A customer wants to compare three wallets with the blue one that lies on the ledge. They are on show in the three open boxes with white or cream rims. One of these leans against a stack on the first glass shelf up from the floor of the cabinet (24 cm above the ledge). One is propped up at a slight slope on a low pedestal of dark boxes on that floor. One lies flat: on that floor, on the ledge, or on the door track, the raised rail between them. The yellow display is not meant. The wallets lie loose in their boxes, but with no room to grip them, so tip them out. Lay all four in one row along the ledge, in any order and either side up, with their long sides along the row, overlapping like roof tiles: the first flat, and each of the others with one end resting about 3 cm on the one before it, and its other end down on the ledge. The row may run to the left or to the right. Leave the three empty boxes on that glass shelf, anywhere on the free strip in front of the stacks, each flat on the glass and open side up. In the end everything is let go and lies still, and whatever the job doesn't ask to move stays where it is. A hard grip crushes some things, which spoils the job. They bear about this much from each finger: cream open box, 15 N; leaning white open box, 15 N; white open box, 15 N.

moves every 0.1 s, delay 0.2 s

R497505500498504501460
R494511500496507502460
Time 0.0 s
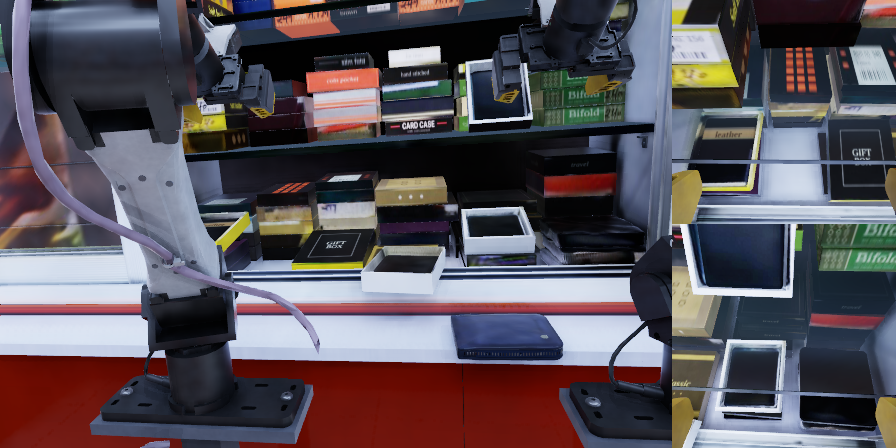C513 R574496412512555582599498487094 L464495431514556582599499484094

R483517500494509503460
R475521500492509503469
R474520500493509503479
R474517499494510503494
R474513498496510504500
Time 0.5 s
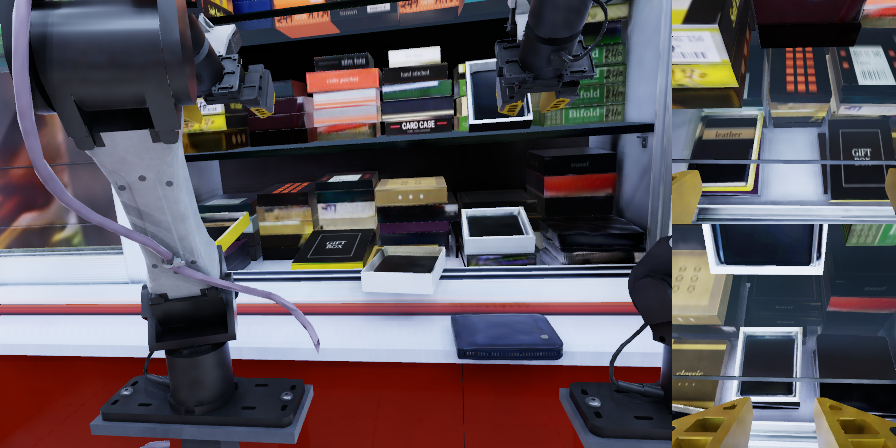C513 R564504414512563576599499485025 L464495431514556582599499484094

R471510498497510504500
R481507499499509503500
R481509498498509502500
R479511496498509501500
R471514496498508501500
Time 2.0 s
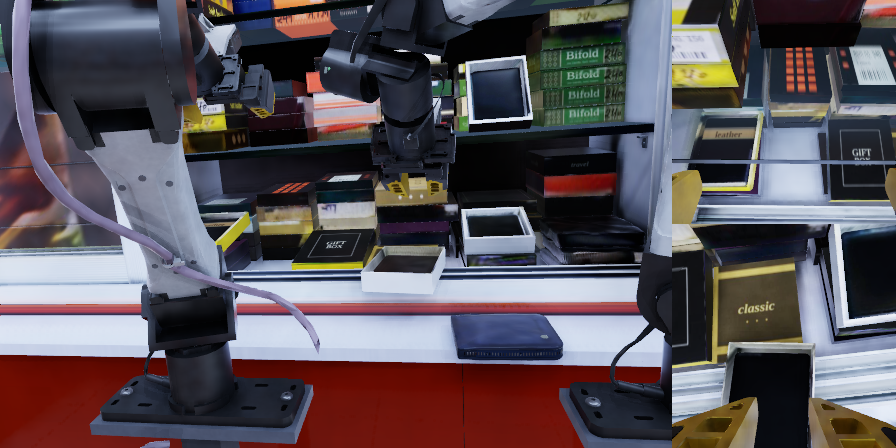C513 R528526410516576563596502473025 L464495431514556582599499484094

R483511494501506498500
R480513493501505498500
R483513493500505497500
R493507496501505497500
R495503498501504497500
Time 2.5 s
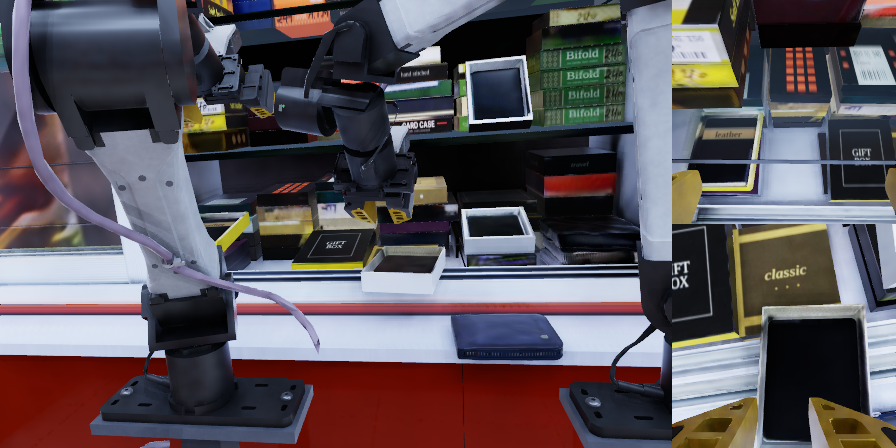C513 R517534407517578560595502469025 L464495431514556582599499484094

R496503497501503496500
R495504497501502495500
R496505496501501495500
R498503496501501494500
R499502497501501495500
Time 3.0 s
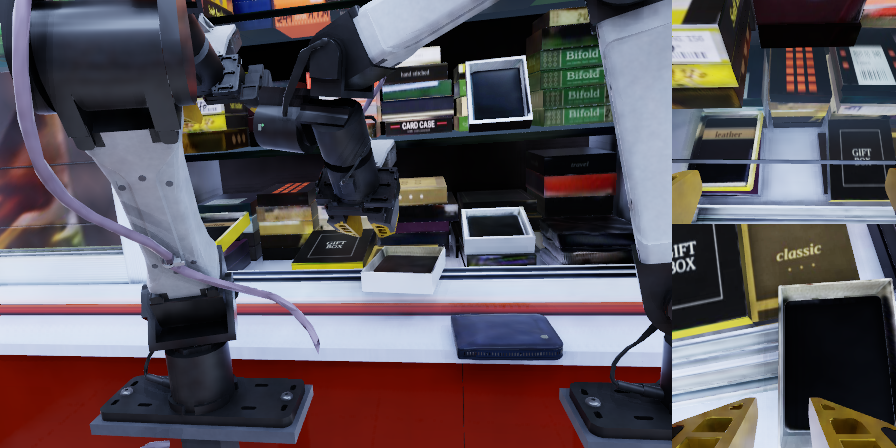C513 R512538406518579559594503467025 L464495431514556582599499484094

R498502498501501495500
R499503498501501495500
R500501498501501495500
R502499498501501495500
R504497499502500495500
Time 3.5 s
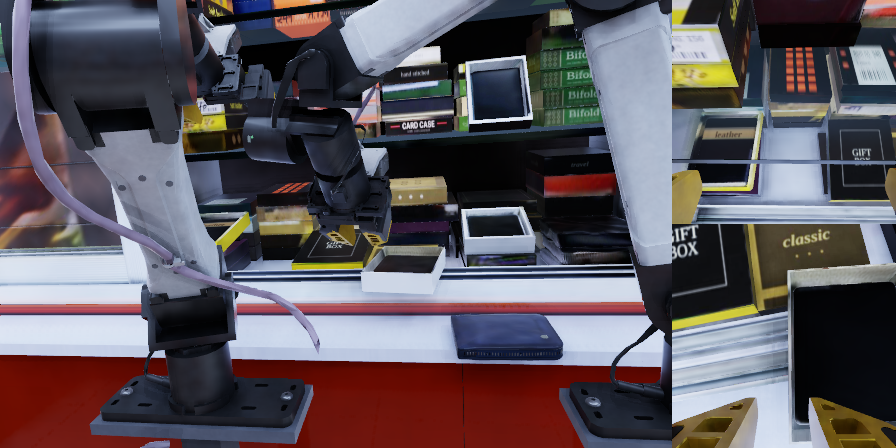C513 R510540405519579558594502466025 L464495431514556582599499484094

R505497499501500495500
R505497499501500495500
R505498499501500495500
R505497499501500495500
R505497499501500495500
R505498499501500494500
R505498499501500494500
R505497499501500495500
R505497499501500495500
R505497499501500495500
R505498499501500494500
R505497499501500495500
R505498500502500495500
R505498500502501495500
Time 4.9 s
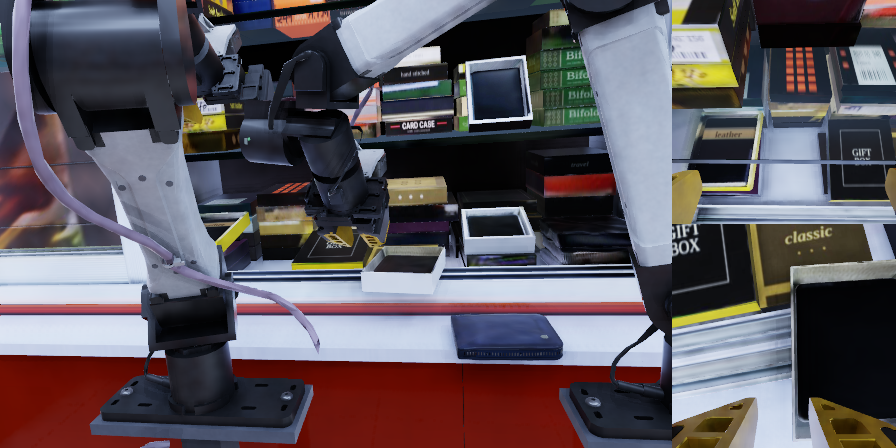C513 R509540405519579558594502466025 L464495431514556582599499484094

R505498500502501495500
R505498500501500496500
R505498500501500496500
R504498500501500496500
R505498500501500496500
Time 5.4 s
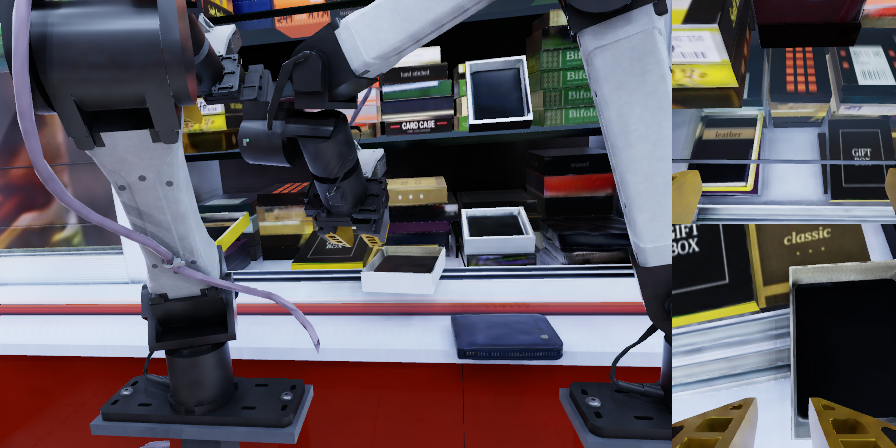C513 R509540405520579558594502466025 L464495431514556582599499484094

R505498500501500496500
R505498500501500496500
R505498500501500496500
R505498500501500496500
R504498500501500496500
R502499500501500497500
R501499500
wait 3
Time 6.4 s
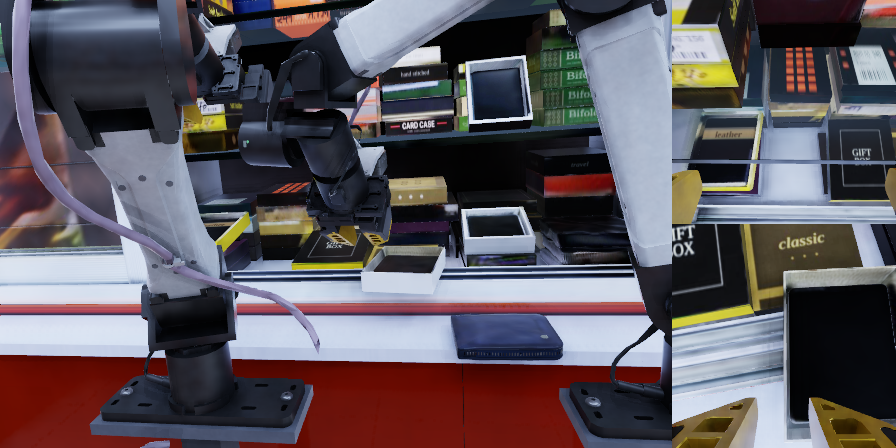C513 R510540405522578559594499466025 L464495431514556582599499484094

hold
R499502502
R498504504502500499500
R498511507
R497516509502499498500
R499520511
R502522511501499497500
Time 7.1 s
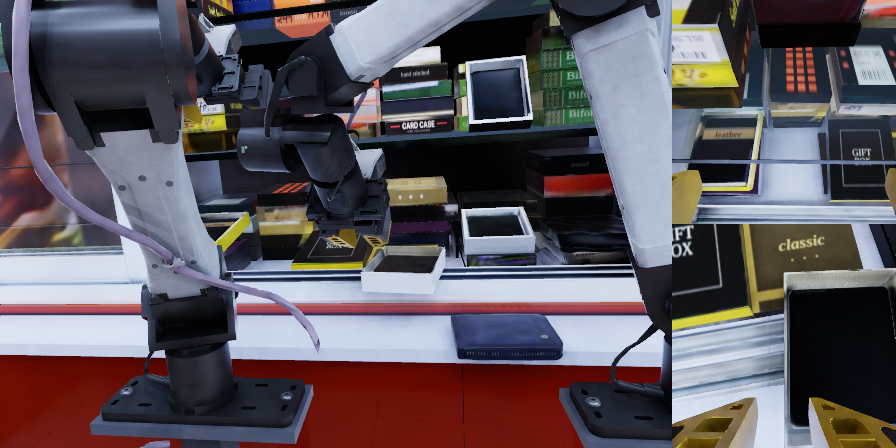C513 R509541406523577560594498466025 L464495431514556582599499484094

R504520509
R506517510
R508514510
R509513509499500498500
R509512508
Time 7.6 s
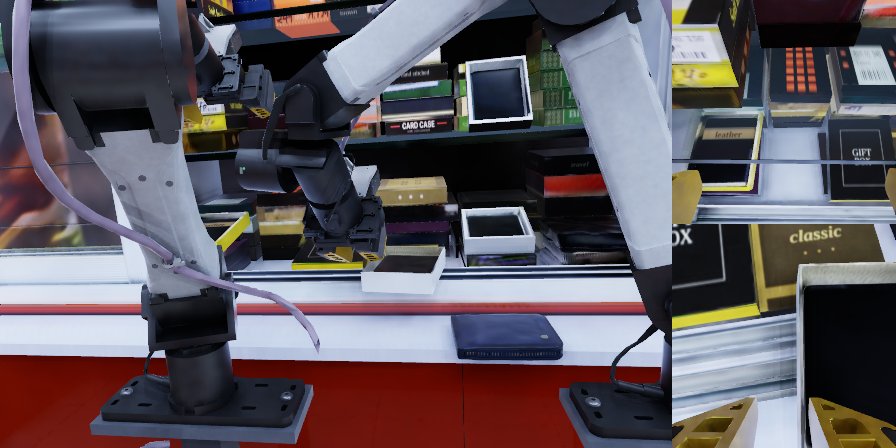C513 R509547408524576561594497467025 L464495431514556582599499484094

R509513507
R511514505499500497500
R510512504499500497500
R508509503
R506507503
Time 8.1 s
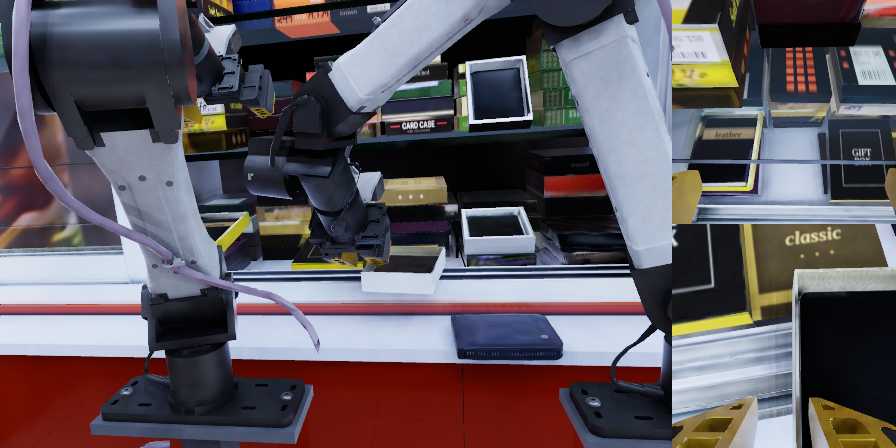C513 R511549410524575561594496467025 L464495431514556582599499484094

R506506502
R506507502
R506507502
R506506502
R506506502
R506506502
R506506502
R506506502
R506506502
R504504501
R502502500
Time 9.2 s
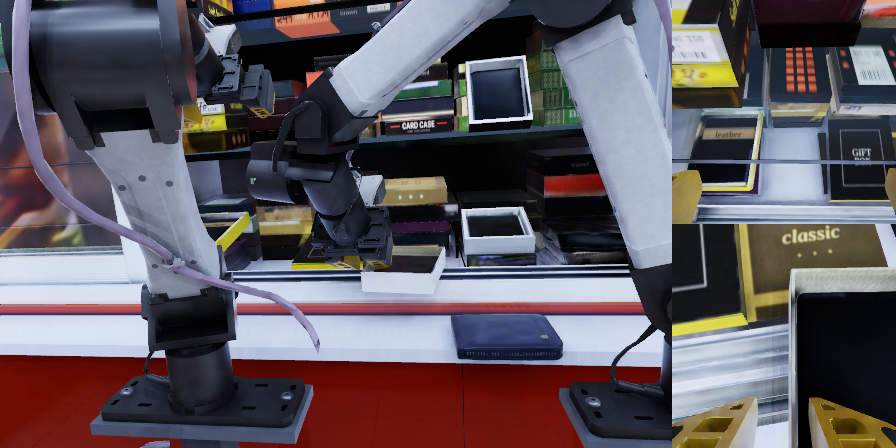C513 R512551411526575561594495467025 L464495431514556582599499484094

R502502500
R502502500
R502502500
R502502500
R502502500
R502501500
R502501500
hold
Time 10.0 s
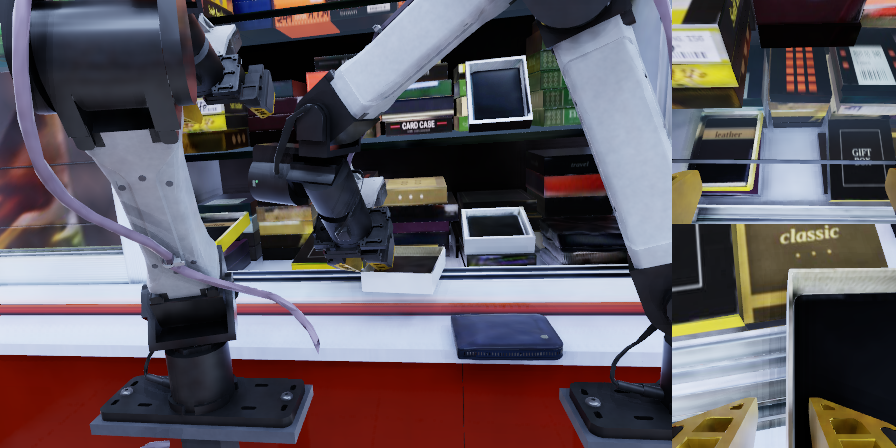C513 R512551411525575561594494467025 L464495431514556582599499484094

R502501499
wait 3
R502501499499501500480
R501500499499501500480
R499501499499500501492
R498502498
R498502498
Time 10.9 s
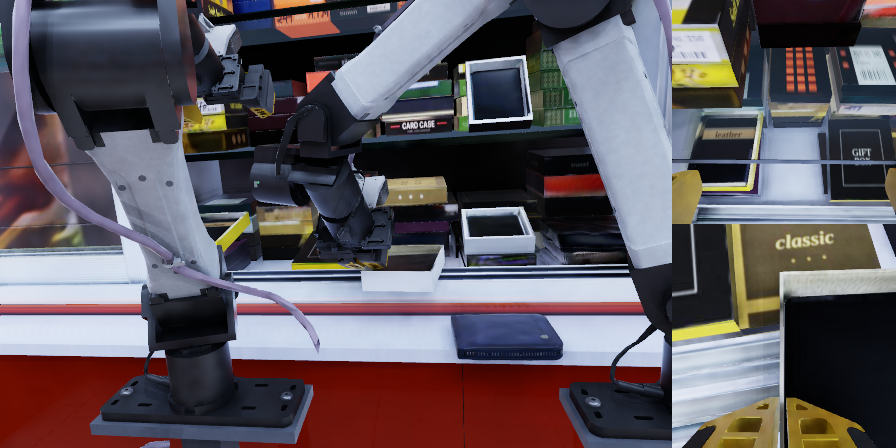C513 R513551411527574561594494467002 L464495431514556582599499484094

R498502498
R498502498
R498501498
R498502498
R498501498
R498501498
R498502498
R498502498
R498502498
R498501498
R498502498
R498502498
R498501498
R498501498
R498501498
R498501498
R498501498
R498502498
R499501498
R498501498
R499501498
R499501498
R499501498
R499501498
R499501498
R499501498
R501498498499500500500 L506504495496502497468
R502495497499500499500 L513509491493504494468
R504486493498500498500 L523512485488508490483
R506478489498501498500 L531512482485511487500
R504468483499500499500 L538509479484513485500
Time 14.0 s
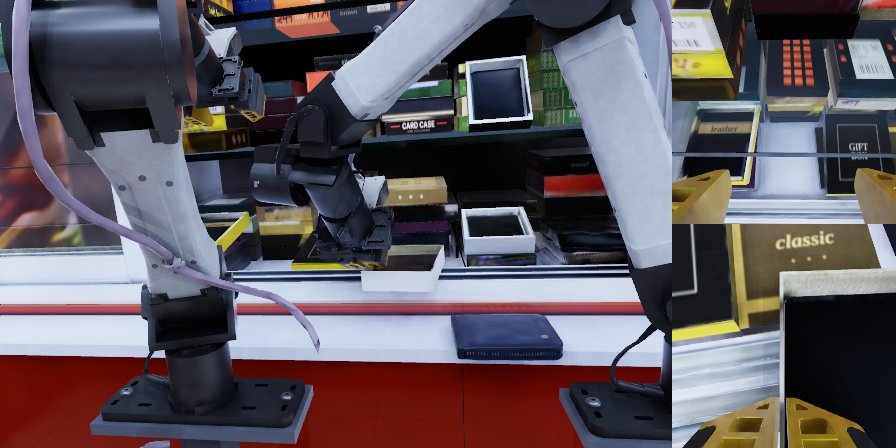C513 R513551411527575561594493467002 L466497429516560579598495483062

R501457481502500502500 L540507476483514483500
R505456480507497505500 L541505474482514482500
R510460481509495508500 L540505473481514482500
R525473480510492506500 L539504473482514483500
R532485481509490504500 L537503473482513484500
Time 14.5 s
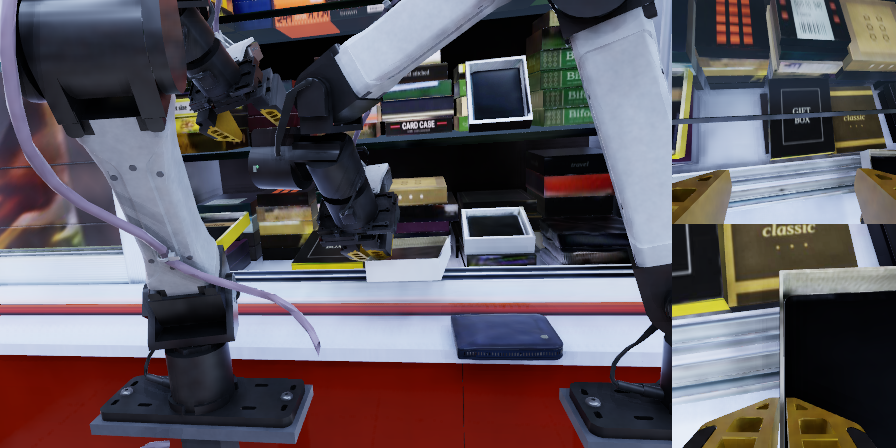C513 R514545405525578558595493469002 L477501423536569563593476472062

R525490486508490503500 L530500477486510486500
R519487488509485505500 L530498477485510486500
R516485488510480506500 L532498475484511485500
R513482487510476506500 L536497473481513484500
R506478490510473506500 L536496472480514483500
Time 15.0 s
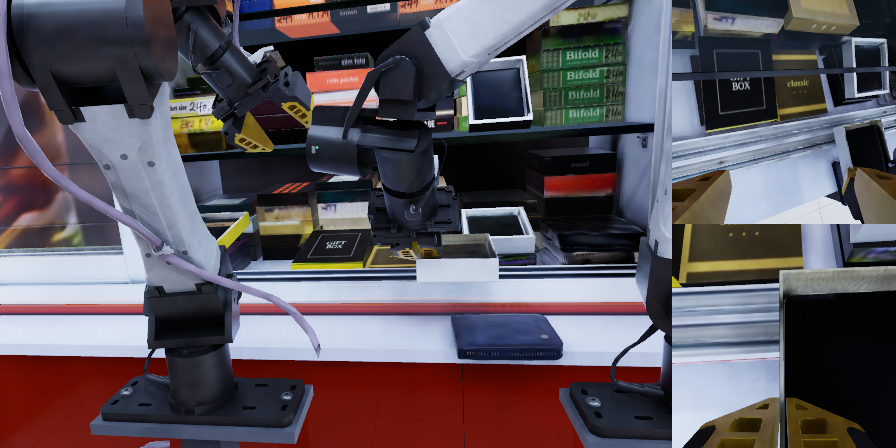C513 R529544395515577562598497480002 L488503415555572543584457466062

R496474495511472506500 L535494471479514483500
R492474496510471506500 L534493470479514483500
R490472498510471506500 L534492469479514482500
R489471499510471506500 L533491469479514482500
R489470499511472506500 L532490470479513483500
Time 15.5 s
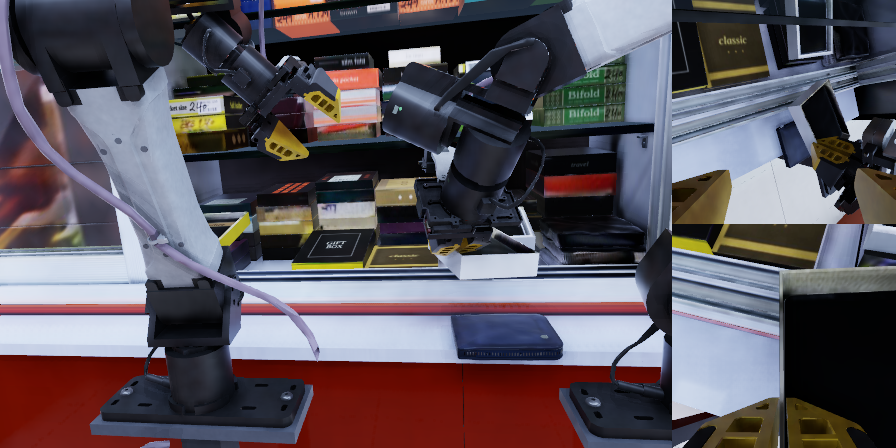C513 R534540388487574566599505513002 L499504408571568516569436466062

R489469497512472507500 L531491470478513484500
R489468495512471508500 L526492474481511487500
R489468494513471509500 L521494478482510489500
R489467492514471509500 L514495484486506492500
R488467489515471510500 L509496488490504494500
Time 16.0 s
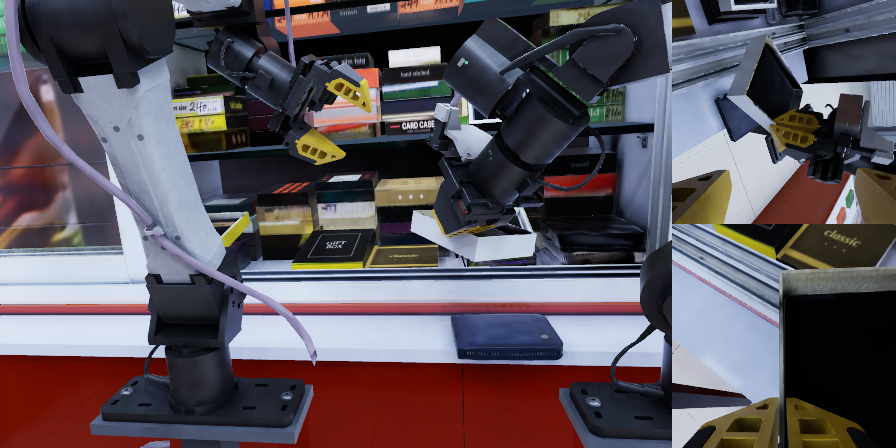C513 R534533386458567561587511548002 L510504399582557489552420472062

R488467487516471511500 L505495490493502495500
R488466485517471512500 L504496491494502496500
R488465485518472513500 L503496491495502496500
R487466485518474512500 L503497492495502497500
R487468487517478511500 L503497492495502497500
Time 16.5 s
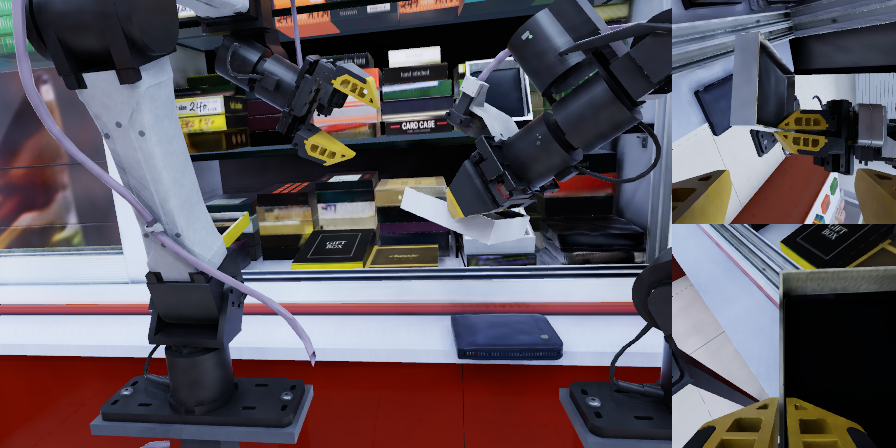C513 R535527381437556554570512570002 L512503399583554486550417474062

R487468489517481511500 L503497492495502497500
R489469492516484511500 L503497492495502497500
R492469494516487510500 L503497492495502497500
R493469495516488510500 L503497492495502497500
R495470498516490509500 L503498493496501497500
